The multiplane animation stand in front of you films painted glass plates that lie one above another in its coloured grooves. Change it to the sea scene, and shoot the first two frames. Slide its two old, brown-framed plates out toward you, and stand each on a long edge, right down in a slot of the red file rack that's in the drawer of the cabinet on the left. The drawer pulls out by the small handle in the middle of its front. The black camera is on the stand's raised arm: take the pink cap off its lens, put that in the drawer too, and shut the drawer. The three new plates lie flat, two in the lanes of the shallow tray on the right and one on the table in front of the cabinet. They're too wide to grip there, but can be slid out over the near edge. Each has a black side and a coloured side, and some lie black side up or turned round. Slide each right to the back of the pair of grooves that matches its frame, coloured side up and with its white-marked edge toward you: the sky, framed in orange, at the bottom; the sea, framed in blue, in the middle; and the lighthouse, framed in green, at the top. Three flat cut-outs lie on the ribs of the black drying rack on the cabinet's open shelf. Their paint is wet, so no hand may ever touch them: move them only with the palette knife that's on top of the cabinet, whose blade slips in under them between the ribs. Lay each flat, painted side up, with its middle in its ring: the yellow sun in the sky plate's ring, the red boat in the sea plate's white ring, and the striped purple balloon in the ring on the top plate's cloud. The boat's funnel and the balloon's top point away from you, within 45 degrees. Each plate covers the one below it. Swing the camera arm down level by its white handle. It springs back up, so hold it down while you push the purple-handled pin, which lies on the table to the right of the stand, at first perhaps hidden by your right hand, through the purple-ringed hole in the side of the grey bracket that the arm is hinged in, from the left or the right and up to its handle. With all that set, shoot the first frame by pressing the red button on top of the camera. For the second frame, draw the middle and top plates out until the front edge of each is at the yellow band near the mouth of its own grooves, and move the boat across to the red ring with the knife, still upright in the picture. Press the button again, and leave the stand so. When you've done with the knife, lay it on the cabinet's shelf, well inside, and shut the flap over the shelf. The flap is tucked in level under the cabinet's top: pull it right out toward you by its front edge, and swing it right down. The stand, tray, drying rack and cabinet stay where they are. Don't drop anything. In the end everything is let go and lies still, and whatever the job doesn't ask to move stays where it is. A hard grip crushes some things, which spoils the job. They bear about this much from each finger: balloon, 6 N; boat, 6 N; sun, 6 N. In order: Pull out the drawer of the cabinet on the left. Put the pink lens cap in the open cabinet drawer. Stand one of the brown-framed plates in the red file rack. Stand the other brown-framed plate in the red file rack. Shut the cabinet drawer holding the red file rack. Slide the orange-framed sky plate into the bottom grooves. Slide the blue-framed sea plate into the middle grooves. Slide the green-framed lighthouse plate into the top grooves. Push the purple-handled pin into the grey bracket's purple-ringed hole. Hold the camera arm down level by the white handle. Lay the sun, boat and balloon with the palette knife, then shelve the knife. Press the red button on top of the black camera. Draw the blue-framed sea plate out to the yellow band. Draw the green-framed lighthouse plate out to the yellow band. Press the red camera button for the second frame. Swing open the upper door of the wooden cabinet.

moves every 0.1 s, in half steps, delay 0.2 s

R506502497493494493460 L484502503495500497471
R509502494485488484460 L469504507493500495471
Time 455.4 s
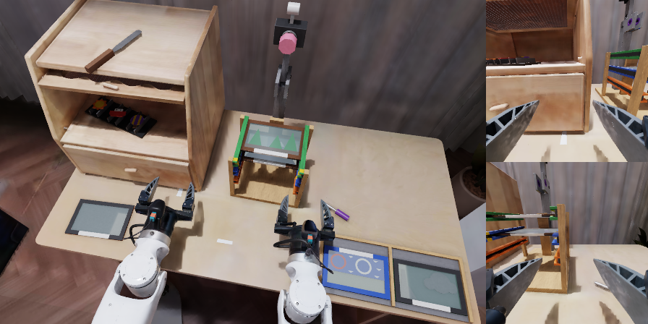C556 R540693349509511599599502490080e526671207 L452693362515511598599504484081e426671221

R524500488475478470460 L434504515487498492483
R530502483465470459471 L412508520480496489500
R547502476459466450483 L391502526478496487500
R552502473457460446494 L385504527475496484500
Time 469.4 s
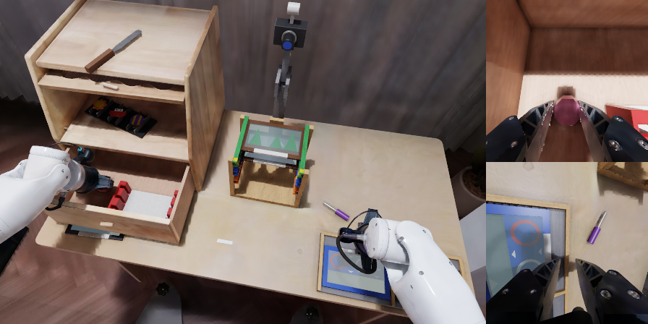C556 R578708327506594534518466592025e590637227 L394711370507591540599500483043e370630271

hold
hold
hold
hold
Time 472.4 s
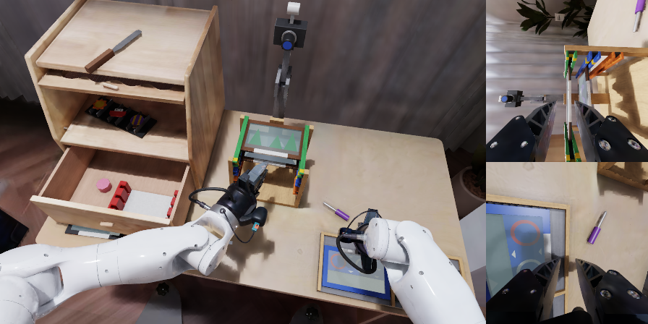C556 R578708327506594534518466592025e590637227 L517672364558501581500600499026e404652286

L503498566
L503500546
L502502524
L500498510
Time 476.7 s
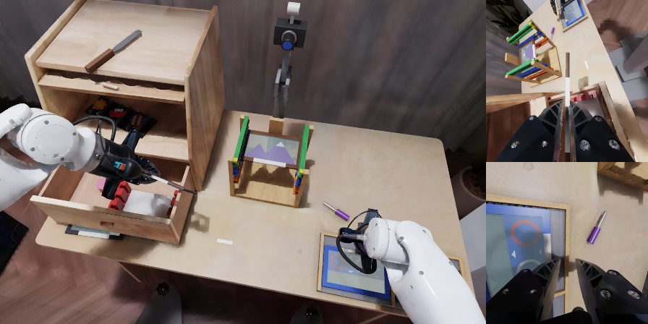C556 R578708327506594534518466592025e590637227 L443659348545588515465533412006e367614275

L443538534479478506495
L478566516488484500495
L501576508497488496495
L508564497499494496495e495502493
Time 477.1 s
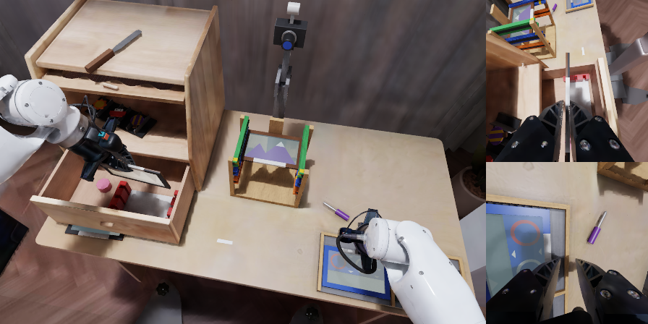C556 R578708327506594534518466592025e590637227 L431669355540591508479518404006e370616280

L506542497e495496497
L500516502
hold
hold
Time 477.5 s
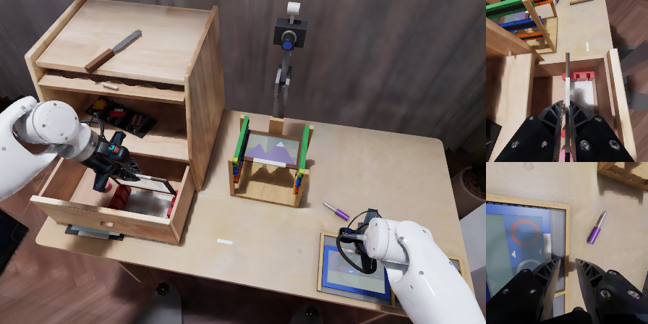C556 R578708327506594534518466592025e590637227 L433677354541591508480517403006e370617279

L496498503
L496498503
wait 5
L500506500
L500512500500498500495
L500518498
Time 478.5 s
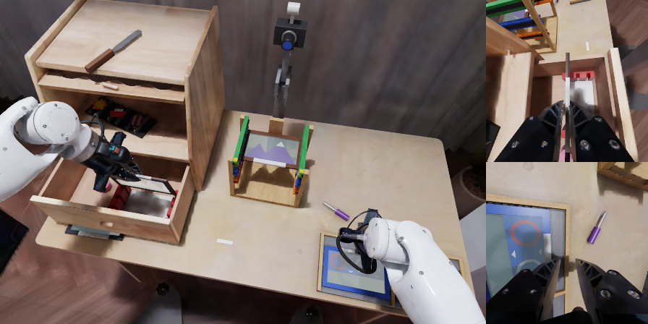C556 R578708327506594534518466592025e590637227 L432676355542591509481518404006e370617279

L501520496
L501518496
L500518498
L500518498
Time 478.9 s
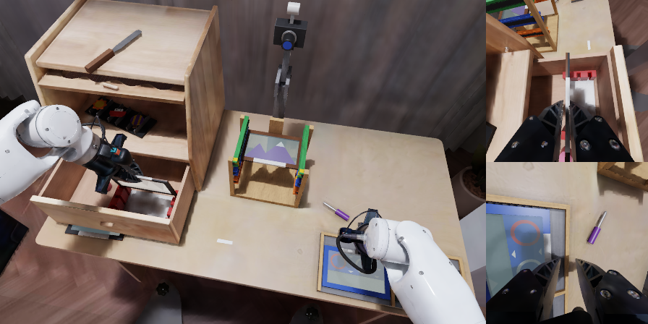C556 R578708327506594534518466592025e590637227 L432679355542590509482518403006e370618279

L500518498
L502516498
L500508498
L500504498
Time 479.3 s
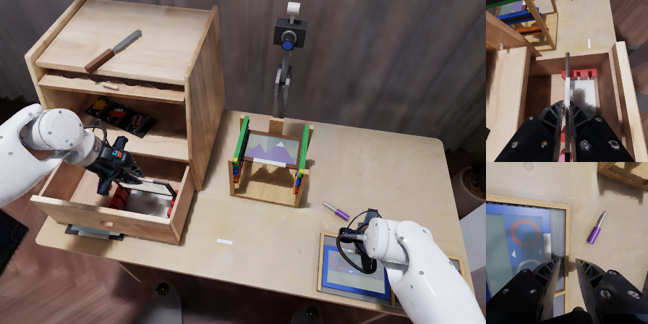C556 R578708327506594534518466592025e590637227 L432681355542591509482518403006e370619279

L500504498
L502504498
L502504498
L502504498
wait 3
L501506504494500501494
L501512508488500502494
L500516512486500502494
L500520514486500502494
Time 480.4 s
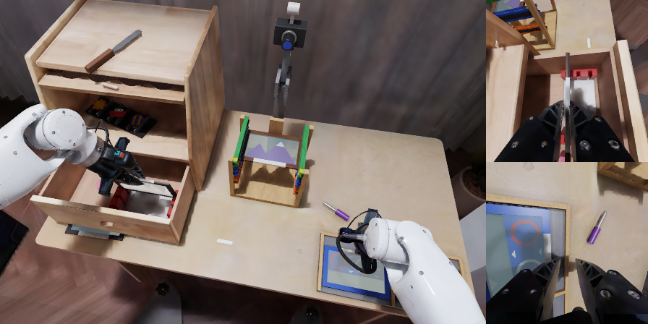C556 R578708327506594534518466592025e590637227 L433683356541591504481513403006e373620282

L500528514486498502494
L498534512486498502495
L498528511492500501494e518494523
L497520509496500501494e508486515
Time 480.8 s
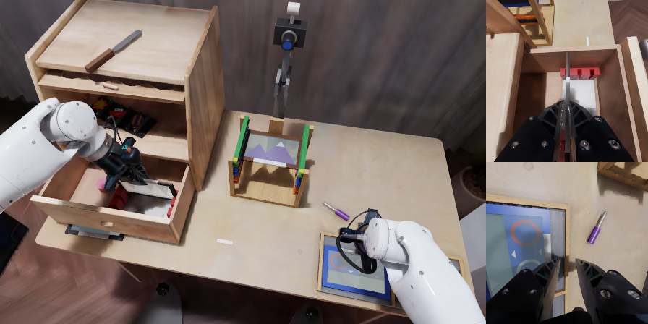C556 R578708327506594534518466592025e590637227 L433690358540592495481503402006e378621288

L497508505
hold
hold
hold
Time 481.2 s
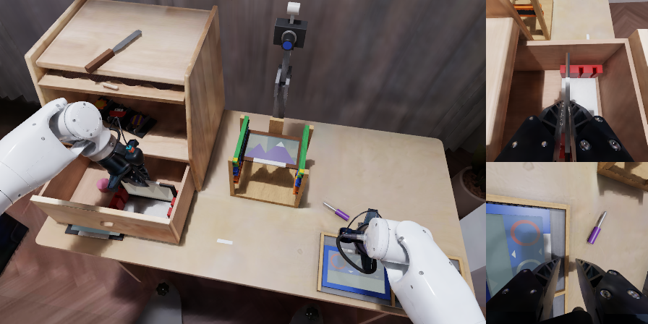C556 R578708327506594534518466592025e590637227 L433691358539592494481502402006e380621290

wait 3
L498500502500498500514
L498500502500498500514
L498500500500500500512
hold
hold
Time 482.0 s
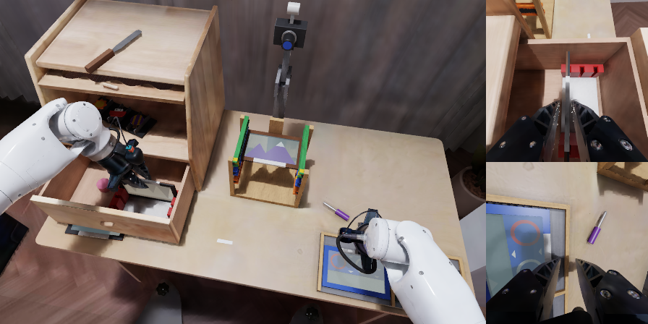C556 R578708327506594534518466592025e590637227 L433691359539592494482502402019e380621290

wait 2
L500476498
L500454498
L516426501508502499500
L530416497512502500500
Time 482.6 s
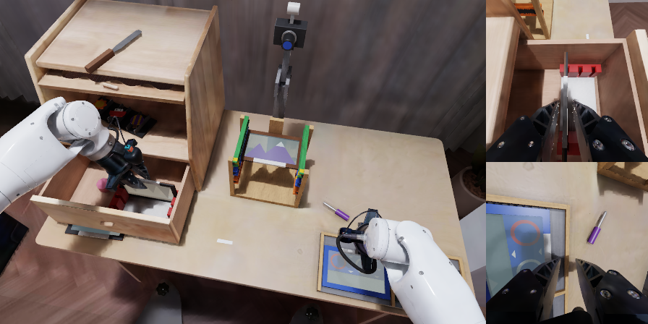C556 R578708327506594534518466592025e590637227 L433686358539592495482502402019e378619289

L556416493526504498500
L576422492536506496500e472470476
L607448487550506494506e473486472
L627472485562504492506
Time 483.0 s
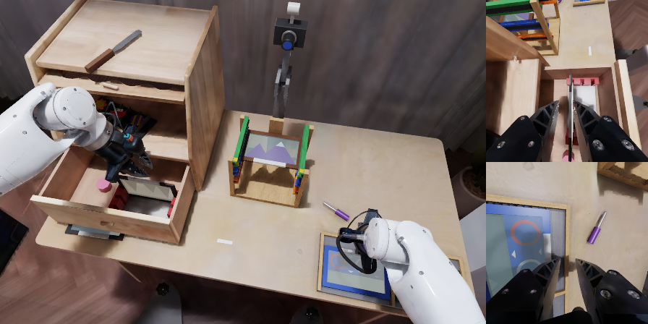C556 R578708327506594534518466592025e590637227 L442671358540591509482518403019e375616286

L644496476567506489500
L649502480571506488500
L650518477569506487500
L651528479566506485500
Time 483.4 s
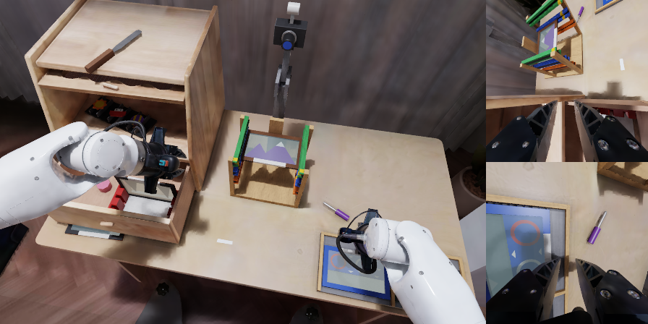C556 R578708327506594534518466592025e590637227 L472667359546568557485570430025e376623284

L644544487564506485500
L639554496564506483500e602628502
L615570508555504487500e603620487
L594578515547502488500
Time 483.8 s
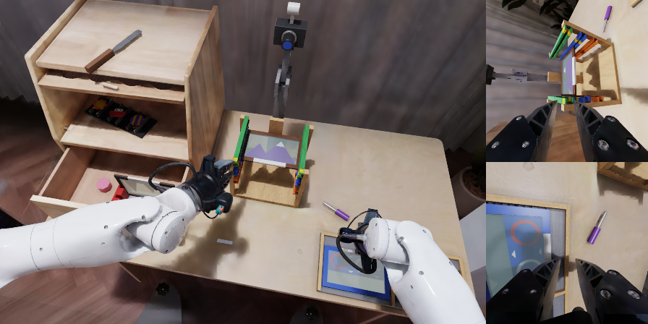C556 R578708327506594534518466592025e590637227 L499671359554530578492595469025e388639286

L573562535539500490500
L559558541527500494500
L535532563516500497500
L517518576
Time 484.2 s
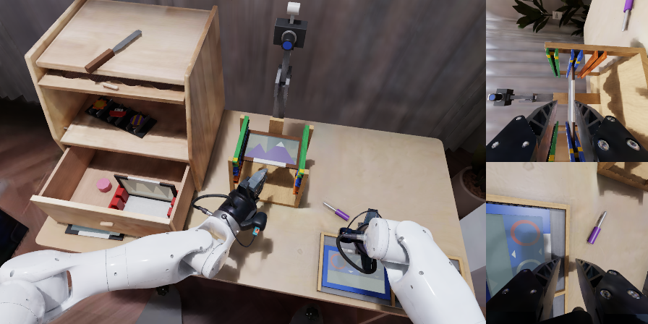C556 R578708327506594534518466592025e590637227 L517682364557501582501600498025e408655285

L505498570
L506494548
L504498524
L502496510
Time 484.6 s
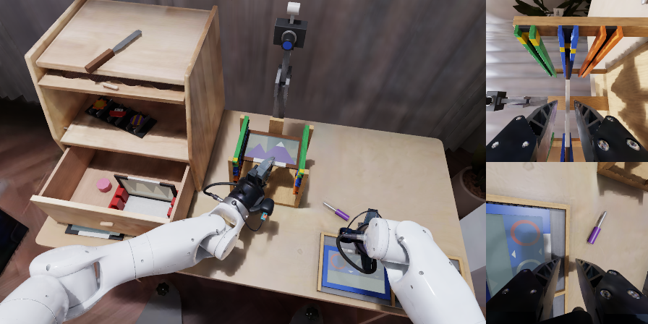C556 R578708327506594534518466592025e590637227 L519685376558500582500600499025e417656287

hold
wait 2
L500498500500500500491
L500498498500498500491
L500500498500498500478
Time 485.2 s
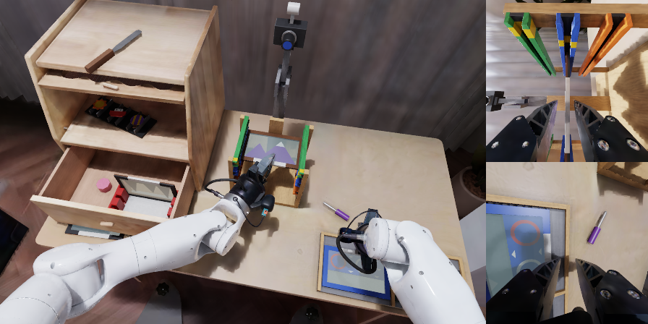C556 R578708327506594534518466592025e590637227 L519685377557500582500600500019e418655288

L501502496500500500483
L501502496500500500495
L502502498500500500495
L502500498500500500495
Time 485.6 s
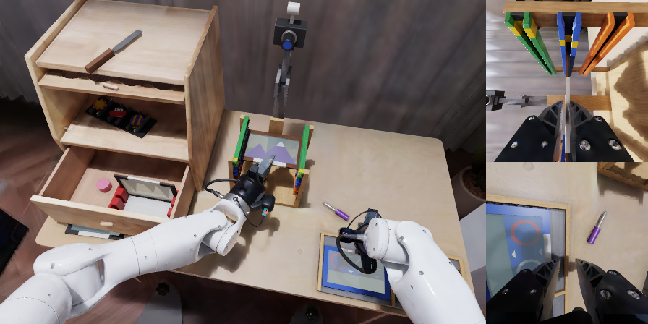C556 R578708327506594534518466592025e590637227 L520685377557500583500600500006e417656287

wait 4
L494500479
L491498457
L488500425
L485498407
L483500395
L483498395
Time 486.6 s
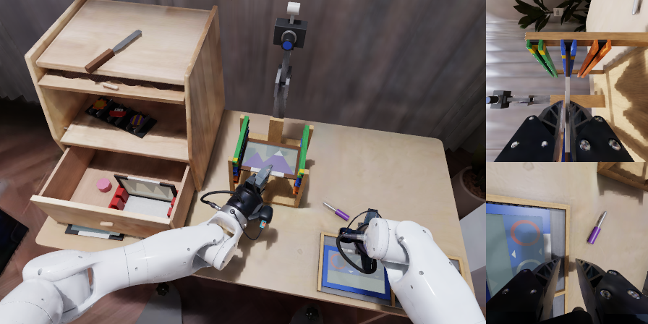C556 R578708327506594534518466592025e590637227 L516685364556500583500600500006e411657283

L483500393
L483498393
L484498401e465514447
L486498411e469514444
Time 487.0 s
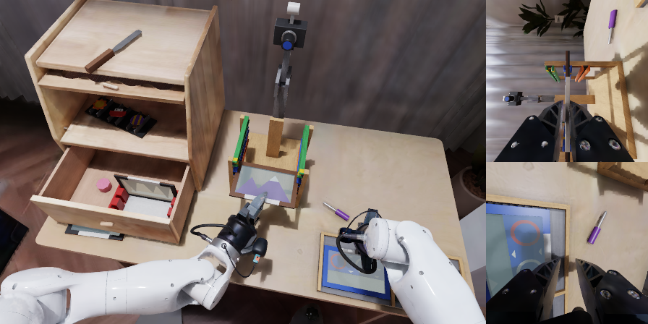C556 R578708327506594534518466592025e590637227 L512684340556500583500600500006e401659274

L470486452488504504495
L459472484481506509495
L439440510472508517495
L428428516461512521495e402402518
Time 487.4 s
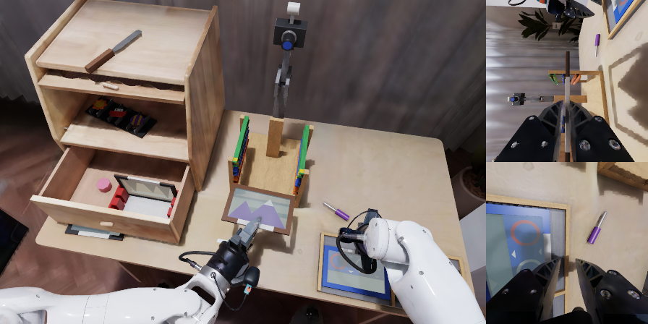C556 R578708327506594534518466592025e590637227 L506683331558508581496600493006e391654270

L413404526457514521495e400382506
L404400530453512524495
L394402535455508522495
L390414534455504520495
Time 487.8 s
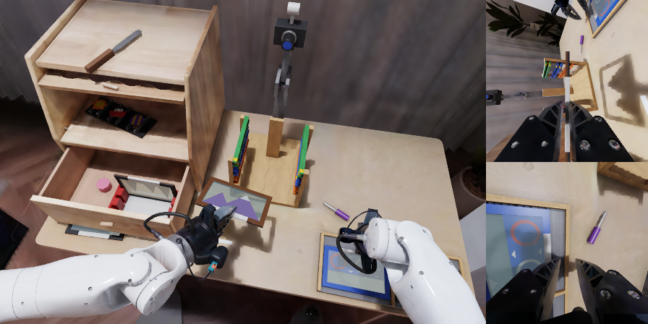C556 R578708327506594534518466592025e590637227 L488671334560547565476588459006e374634272

L379432538454496518495
L369444544454488516495
L363464543451480512495
L361476541451476510495
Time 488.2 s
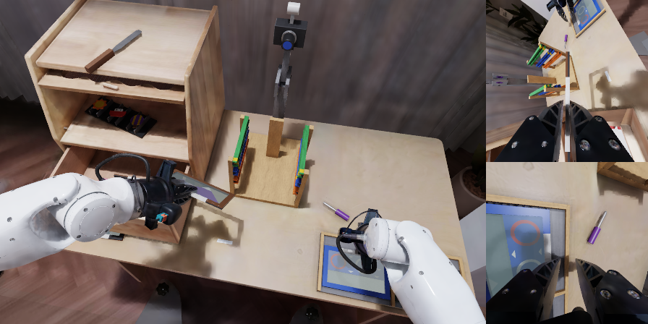C556 R578708327506594534518466592025e590637227 L460659339550578538466558426006e364614270

L368494536453474508495
L376506534456474505494
L409528525464480504495
L436546521472486501494
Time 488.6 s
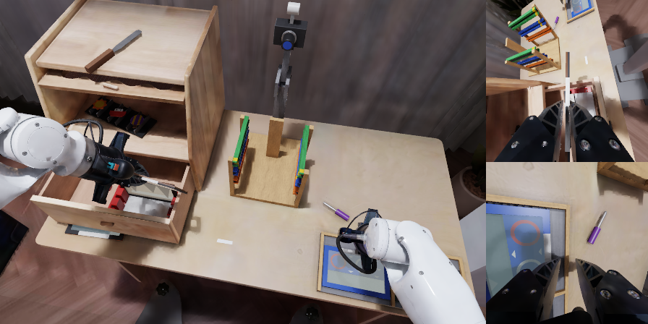C556 R578708327506594534518466592025e590637227 L435659345540590517477528407006e364611270

L475568508484494499495
L499580504491496497495
L510566498495500497494
L504544499
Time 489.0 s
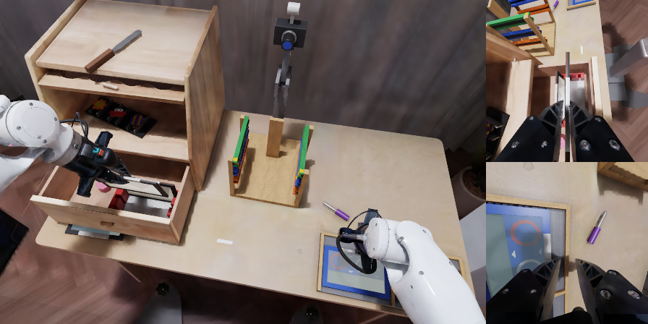C556 R578708327506594534518466592025e590637227 L431672347541591509481518404006e365614272

L500520500
L500508500
hold
hold
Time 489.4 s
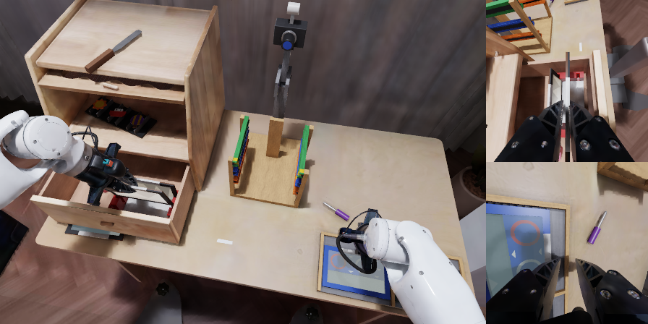C556 R578708327506594534518466592025e590637227 L431677347541591509481518403006e366615272

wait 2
L500506500
L498510498
L498516498
L498516498
L498516498
